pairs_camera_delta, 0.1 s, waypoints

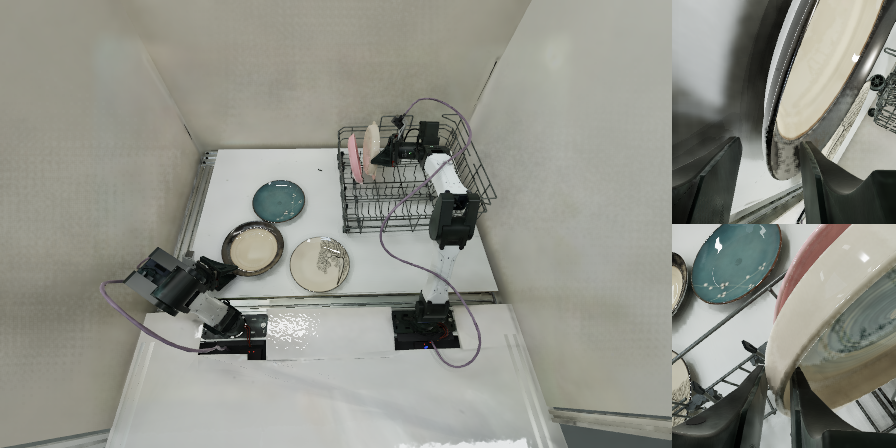R 139 -233 987, -91 -17 39, 42 -47 77, 12. L -362 165 966, 47 -27 84, 30 -85 -44, 36. Camera 952, 2 -51 -86

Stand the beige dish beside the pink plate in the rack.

R: position x=-6 y=+12 z=+30 rotation rx=-1.1 ry=+3.6 rz=-1.6 grip=-12 | L: position x=+1 y=-10 z=+7 rotation rx=+1.6 ry=-0.7 rz=-0.4
